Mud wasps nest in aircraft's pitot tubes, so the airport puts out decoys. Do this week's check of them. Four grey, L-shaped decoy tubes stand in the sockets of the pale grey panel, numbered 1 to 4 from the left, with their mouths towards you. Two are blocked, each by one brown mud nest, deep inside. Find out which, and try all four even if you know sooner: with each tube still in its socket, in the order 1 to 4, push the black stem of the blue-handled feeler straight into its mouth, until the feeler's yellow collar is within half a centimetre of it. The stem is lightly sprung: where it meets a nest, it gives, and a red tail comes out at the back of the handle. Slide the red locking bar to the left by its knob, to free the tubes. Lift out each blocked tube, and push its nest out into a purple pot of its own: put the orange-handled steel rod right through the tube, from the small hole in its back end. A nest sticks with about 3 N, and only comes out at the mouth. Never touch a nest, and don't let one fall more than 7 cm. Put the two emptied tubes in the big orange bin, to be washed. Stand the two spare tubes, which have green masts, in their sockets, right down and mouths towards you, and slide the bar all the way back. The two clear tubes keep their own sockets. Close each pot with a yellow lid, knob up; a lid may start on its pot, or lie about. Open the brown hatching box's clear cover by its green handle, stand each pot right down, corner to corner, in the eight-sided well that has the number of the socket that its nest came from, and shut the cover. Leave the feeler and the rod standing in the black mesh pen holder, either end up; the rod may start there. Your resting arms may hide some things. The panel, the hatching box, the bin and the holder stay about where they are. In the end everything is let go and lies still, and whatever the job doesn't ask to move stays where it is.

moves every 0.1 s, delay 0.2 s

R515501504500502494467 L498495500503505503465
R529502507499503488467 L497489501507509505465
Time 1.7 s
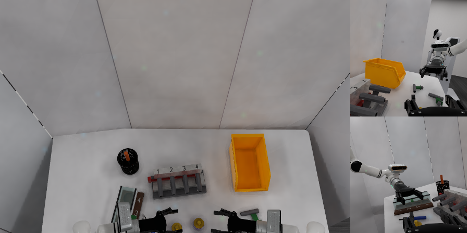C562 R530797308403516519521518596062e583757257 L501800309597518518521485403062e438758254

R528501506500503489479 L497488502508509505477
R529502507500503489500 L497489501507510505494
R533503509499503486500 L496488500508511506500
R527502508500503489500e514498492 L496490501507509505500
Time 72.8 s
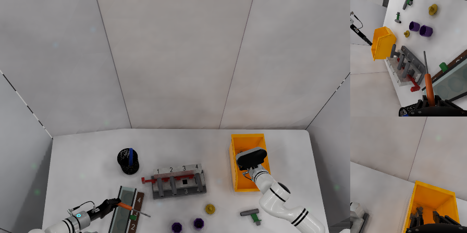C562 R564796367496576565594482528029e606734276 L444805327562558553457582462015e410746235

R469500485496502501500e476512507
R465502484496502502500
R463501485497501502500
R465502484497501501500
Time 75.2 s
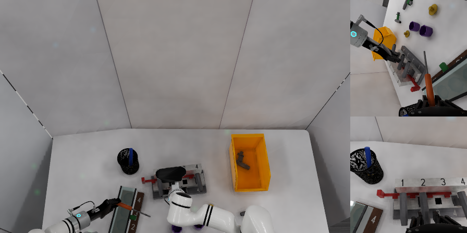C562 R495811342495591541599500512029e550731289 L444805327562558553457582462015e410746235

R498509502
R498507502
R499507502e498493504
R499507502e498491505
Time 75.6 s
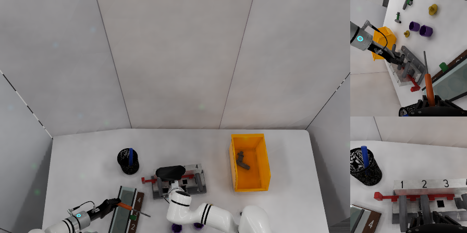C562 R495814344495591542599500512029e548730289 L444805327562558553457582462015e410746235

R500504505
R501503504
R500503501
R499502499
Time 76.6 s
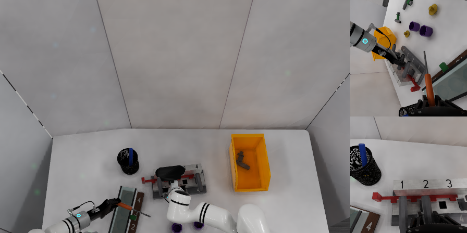C562 R495817345495591542599500512029e547729290 L444805327562558553457582462015e410746235

R499501500500500500470
R499500500500500500483
R500500500500500500483
R500500500500500500483
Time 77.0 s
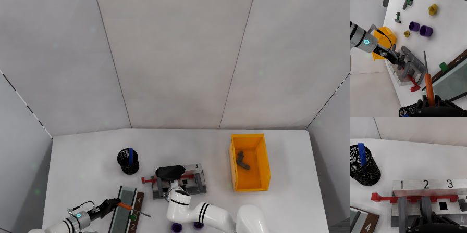C562 R495818346495591542599500512018e546729289 L444805327562558553457582462015e410746235

R500495500
R500490500
R500487499
R501486497e506487510
R502482489e511486512
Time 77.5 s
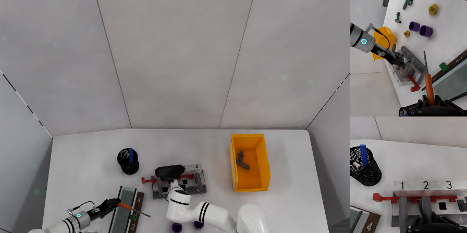C562 R495816345495591542599500513018e547728290 L444805327562558553457582462015e410746235

R505477484
R504486490
R505496499
R503500501
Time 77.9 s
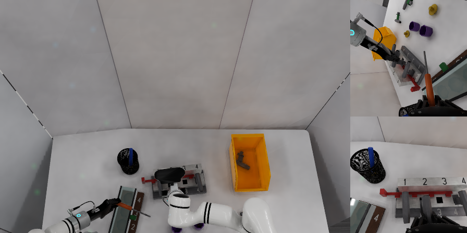C562 R494809340494591541599500513018e550724294 L444805327562558553457582462015e410746235

hold
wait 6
R509497495502492502490 L508503497
R519495489504484503490 L516506495
R526496488504484504490 L512506495
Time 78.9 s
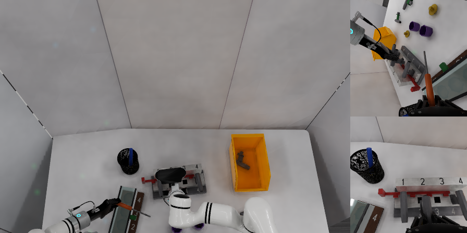C562 R495808339493590542599500515018e554724294 L444805327562558553457582462015e410746235

R523496488504484504490 L504502499
R515499485504483504490
R510502483504483504490
R503505479504483504490
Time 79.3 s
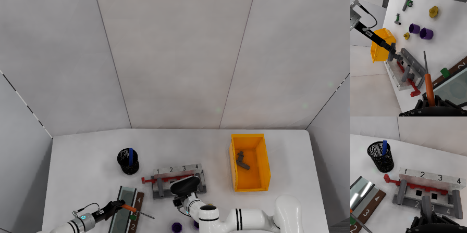C562 R503806333478587544592504540018e574726295 L448806326563558552457582462015e412748233

R499506478504483504490
R494507478504482505490e526512485
R493508480504482505490e523512484
R491510481504483504490
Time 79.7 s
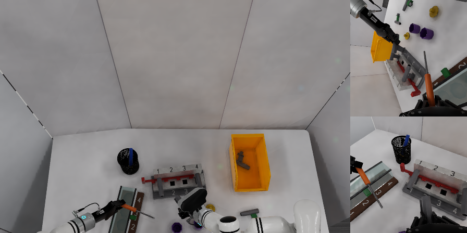C562 R503808324462583541578505563018e587727292 L448806326563558553457582462015e412748233

R489509485504483504490
R487510489504483505490
R487511492504483504490e506503495
R486510492504483504490e501502498
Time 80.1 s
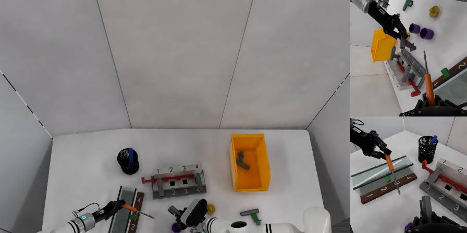C562 R499812317447578534558505581018e594730287 L448806326562558553457582462015e412748233

R484509492503484505490
R485509492503487504490
R486507495502493503490
R487506493501495502490
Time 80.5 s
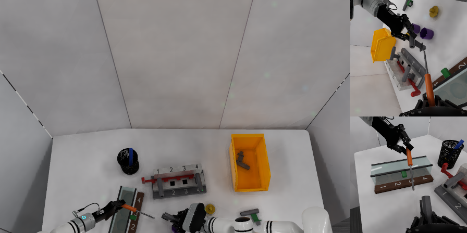C562 R494817313436573524537502593018e594730287 L448806326562558553457582462015e412748233

R490504495501496501490
R493504497
R494505498
R495505497e498511493
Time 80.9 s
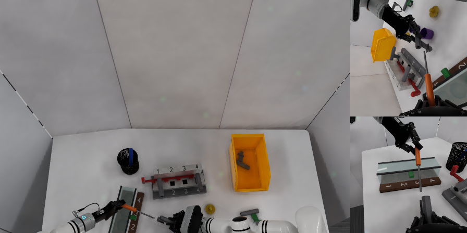C562 R490820312433571521531501595018e591731288 L448806326562558553457582462015e412748233

R495505497e499511493
R496505498
R496505499
R497503500
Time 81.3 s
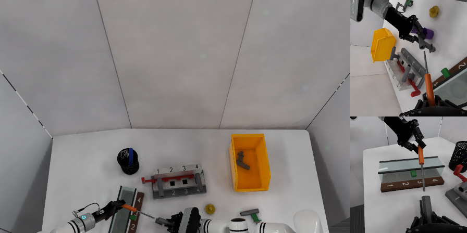C562 R489822311433571521530501595018e590734286 L448806326562558553457582462015e412748233

R498500500
R498499500
R498499500
R498499500
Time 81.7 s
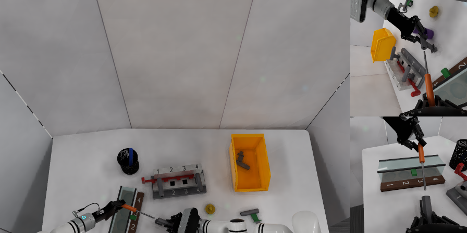C562 R488823310433571521531501595018e589735286 L448806326562558553457582462015e412748233

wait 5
L503502498
L506503496
L508504496
L509504497
L510504497
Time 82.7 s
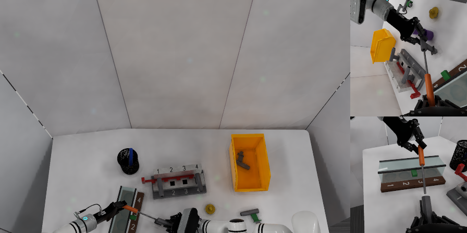C562 R488823310433571521531501595018e589735286 L449807325562558553457582462015e413748232

L511504497
L512505496
L513505496
L513505496
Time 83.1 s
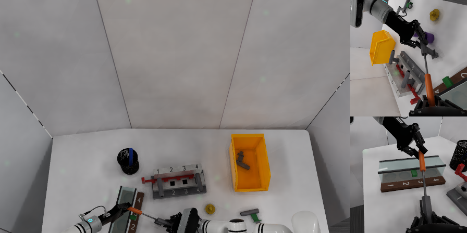C562 R488823310433571521531501595018e589735286 L454809324562558553457582462015e415750230

L513505496
L514505495
L516506494
L513505495
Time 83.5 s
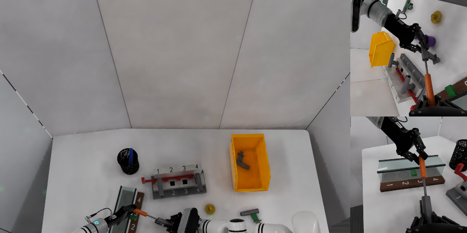C562 R488823311433571521531501595018e589735286 L459811322562558553457582462015e418751228

L511505496
L507503497
L507502497
L506502497
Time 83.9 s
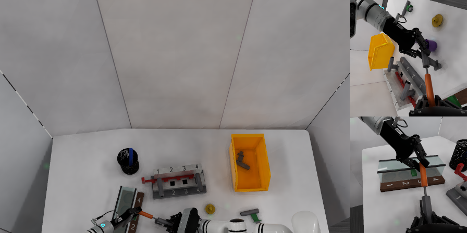C562 R488823311433571521531501595018e589735286 L463812321562558553457582462015e420753226

L507503497
L505503499
L505502499
L505502498
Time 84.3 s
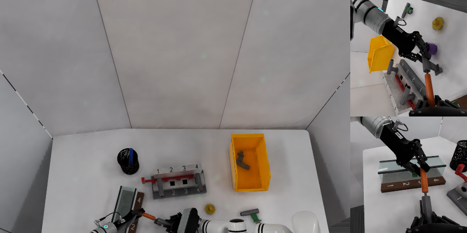C562 R488823310433571521530501595018e589735286 L466813320563558552457582462015e421753225

L503502499
hold
hold
hold
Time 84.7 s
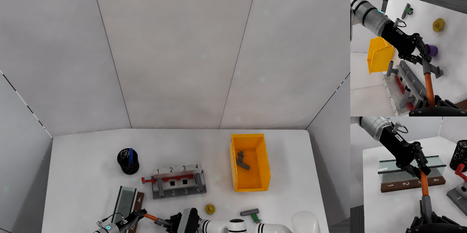C562 R488823310433571521531501595018e589735286 L468814319563558553457582462015e422754224

hold
hold
hold
hold
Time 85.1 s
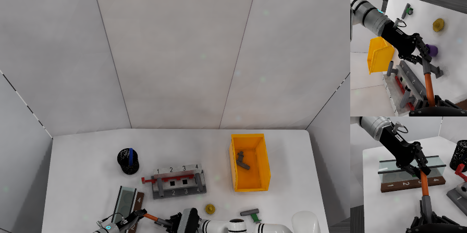C562 R488823310433571521531501595018e589735286 L468814319563558553457582462015e423754224

hold
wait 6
L490496503
L480492506
L471489509
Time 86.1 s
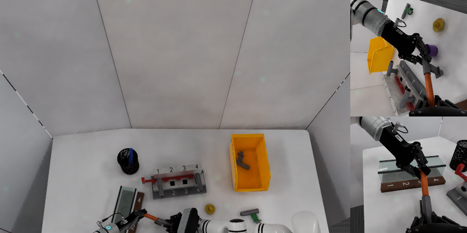C562 R488823310433571521531501595018e589735286 L467814319563558553457582462015e422754225

L470488509
L468487509
L468486509
L480490506
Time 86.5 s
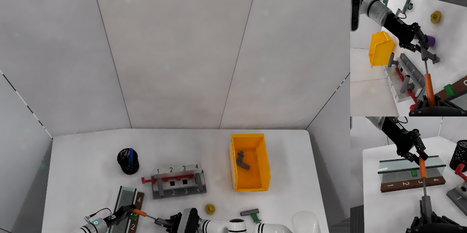C562 R488823310433571521531501595018e589735286 L456810323562558553457582461014e416751229

L487484507500501504490
L488476510501502507490
R518486505499504499490e520496494 L492464516503503513490
R537471510498508497490e537486492 L498459518502503517490
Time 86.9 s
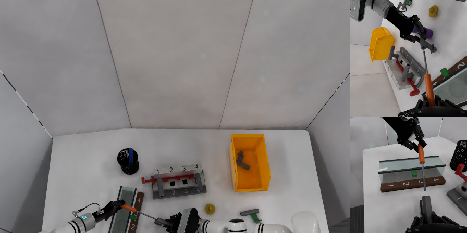C562 R488823310433571521531501595018e590735285 L447805327560560553454580461014e411746233

R549468515496511496490 L502456519503505519490
R550469516497510496490 L500457518503505520490
R548467516498509496490 L501461520503505520490
R548467515498509496490e533467490 L501465522502505520490e492476542
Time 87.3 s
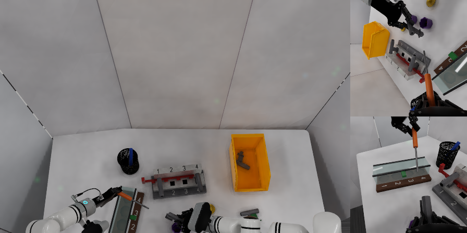C562 R501812314437574525540503592018e601728283 L446788334547571553437569464014e403738239

R541471513498508497490e527472489 L501474521502504517490e499481540
R536478509498508497490 L503480519502504514490
R532480509499507497490 L502486517501503513490
R521487506499504498490 L502489512501502508490
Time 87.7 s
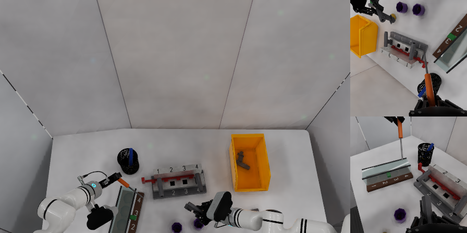C562 R517799319443577529550504586018e613715280 L446776343530579553420551469014e400728253

R522489508498504498490 L501493513501502508490
R526485509498505498490 L500495518500502511490
R532483513499507498490 L503491523501502512490
R519490507500504499490e507486492 L502494513501501507490
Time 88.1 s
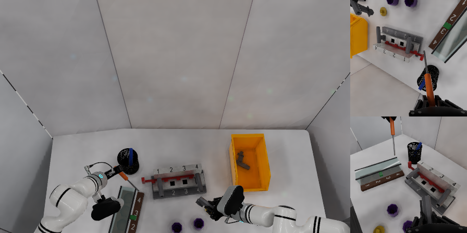C562 R527793321448579531556505582018e618706278 L446772350520582554412540472014e402723263

R520494509499504498490 L502496513501501507490
R527495511497506498490 L501497518500502511490
R534492519498508497490 L505493524501503512490
R534495518498508497490e506488490 L504495523501502512490
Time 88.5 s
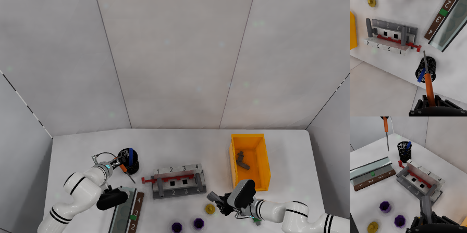C562 R537789325452581533562505578018e620697276 L446770357510583555407528474014e407719273

R533498519498508498490e506495491 L504498520501502511490
R534502517497509498490 L504498519501502511490
R523500511498506498490 L503499512500501507490
R522499511499506498490 L504502511500502508490
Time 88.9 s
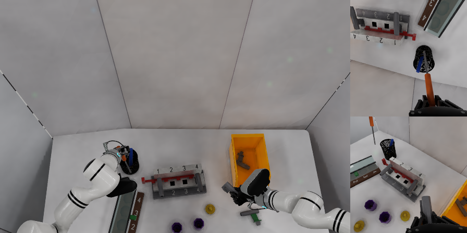C562 R550787333458584536570504572018e622692273 L447769367497582557403512477014e415715283

R528500515498507498490 L501506513501502511490
R534501519498508498490 L504506514501502511490
R522501511498506499490 L504503509500501507490
R520503512498506498490 L504504510500502506490
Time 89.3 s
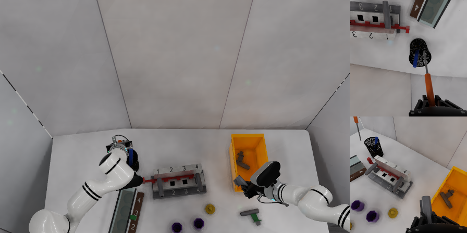C562 R561787338464585538576503565018e623690272 L447770373487580558402499479014e421714288

R525505518497508497490 L502508514501502508490
R524505519498508497490e498509505 L504508514501501507490
R509515517497509497490e492514514 L505510511500501504490
R500527517496512497490 L504513510
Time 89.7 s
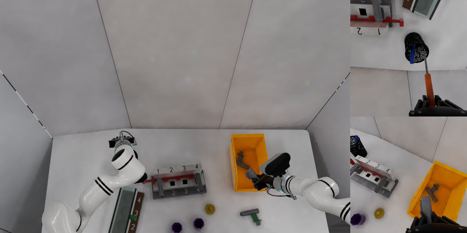C562 R571788345471588538582502557018e622692273 L447772378479578559403488481014e428714291

R493527516497509496490 L502513508
R491525516498505497490 L502522503
R490526515 L500532499
R493518507499501500490 L499526496
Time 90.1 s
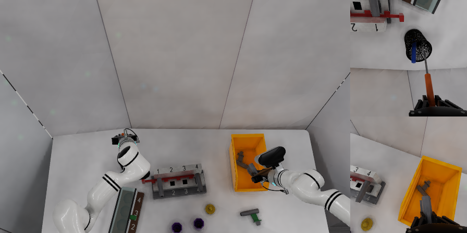C562 R573797352481590538590500543018e617698280 L448777383478577560403486481014e432715292

R494521503 L498525496
R497529506 L498531498
R498524501 L498527495
R497525499 L500522496
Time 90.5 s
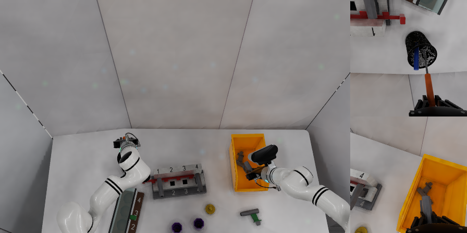C562 R571806357482591538591500542018e612704285 L447787383478577560403486482014e433720291

R498531503 L500524497
R499526498e493524498 L498521495
R497518498e496518497 L500516497
R499517500 L499517498
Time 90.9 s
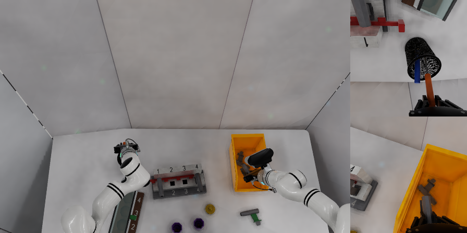C562 R570816358482591538591500542018e608713286 L446797382478577560403486482014e435725290

R499512498 L499514496
R498504498 L500506497
R500501500500501500514 L501501499500500499516
R500501499500501500513 L501501498500500499516
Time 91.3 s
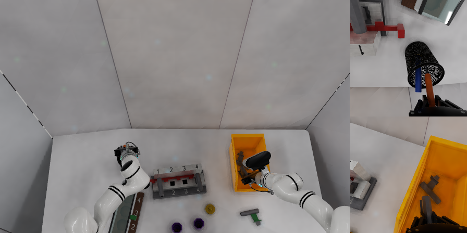C562 R570821358482591538591500542018e607718286 L446801382478577560403486482014e435727289

R499500499500500500510 L500501498499500500513
hold
hold
hold
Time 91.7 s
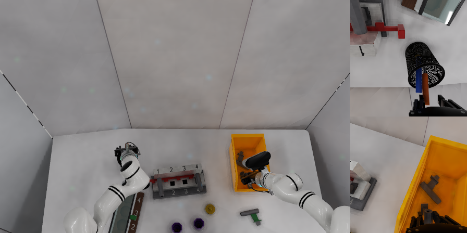C562 R569822357482591538591500542029e607718286 L446802381478577559403486482029e435727289

hold
hold
hold
R501491499 L502490497
R502482497 L503480495
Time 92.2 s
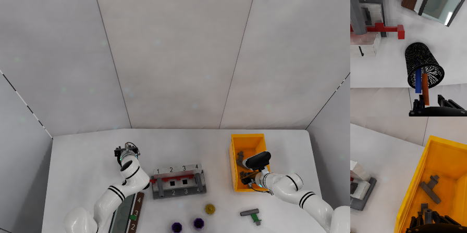C562 R570822357483591538591500542029e607717286 L446802381478578559403486482029e435727289

R503472498 L501464494
R503467499 L499453492
R503471502 L499468497e492491501
R503479501 L497490500e498500499
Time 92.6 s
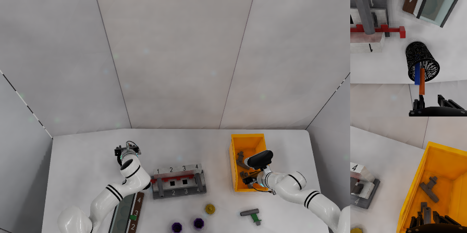C562 R569814356482591537591501542029e610712285 L448792378478578559403486482029e432724289

R502485500 L498502498
R500488501e504498497 L499502499
R500491501e503500497
R501494498
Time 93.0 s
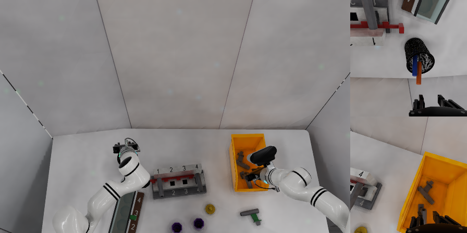C562 R570805356482591538591500542029e612706284 L447786378478578559403486482029e431722289

R501494498
R501494500
R500494500
R500494501
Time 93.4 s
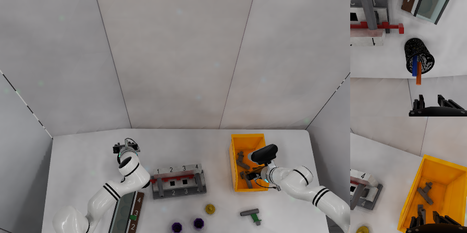C562 R570803356483591538591500542029e613705284 L447786378478578559403486482029e431722289

R499496501
R500498500
hold
hold
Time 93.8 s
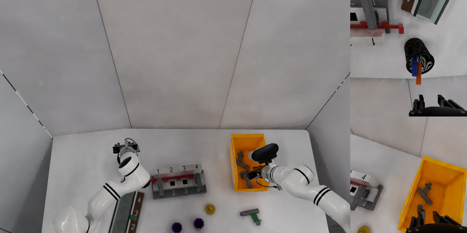C562 R570801356483591538591500542029e613704283 L447786378478578559403486482029e430722289

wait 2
R503507487496502499508 L503499496501506501505
R506514474493504498508 L507498492501511502505
R508516471493503497505 L504498492501511503500
R508515472493503497500 L505498492502512503500
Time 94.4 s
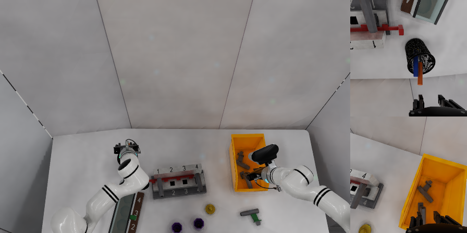C562 R571802353484592535592501539034e613704283 L449786377481577561402485488032e428723288

R508516470492504497500 L506498491502513503500
R507515472492504497500 L504498492501511503500
R507515472492504497500 L505497492501512503500
R507516469492504497500e502511496 L507497491501513503500
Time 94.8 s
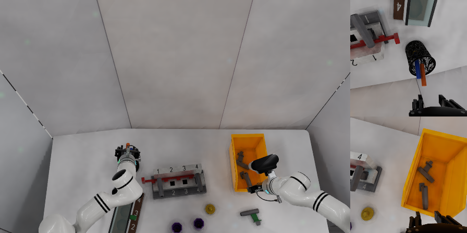C562 R574809341489596526594502534036e614705283 L451786373489575565402481505033e421723284

R506515471493503497500e502512496 L505499491501511502500
R506516471493503498500 L505498491501512502500
R506517469492504498500 L506498490501513503500
R507516470492504497500 L505498492501511503500
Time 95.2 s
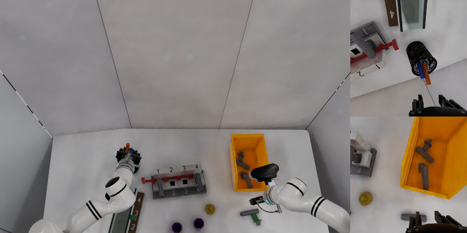C562 R576814329494599516596501528036e614707282 L455785370498574568405477523033e416723280

R505515471492503497500 L506498491501512503500
R505516469492504497500 L507498490501513503500
R506516471492504498500 L505498491501511502500
R503509484496501499500 L507497490501514503500
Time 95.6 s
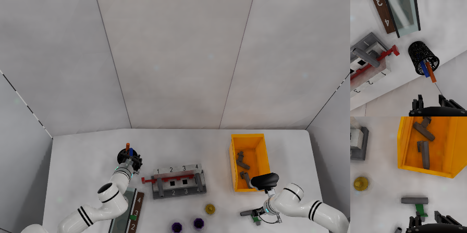C562 R579821317499600505598500522036e614710281 L458784366507573568412472539033e410720276

R501503496e501506497 L509497488501517504500
Re501505497 L509497487501518504500
L509497487502518504500
L508497487502517504500e489487490
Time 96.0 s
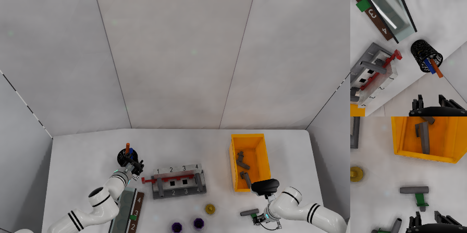C562 R580824312500600500598500519036e614712281 L461783362519572566425467558033e405716273

L509497486501518504500
L510497486501518503500
L508495488502517503500
L508495489502517504500
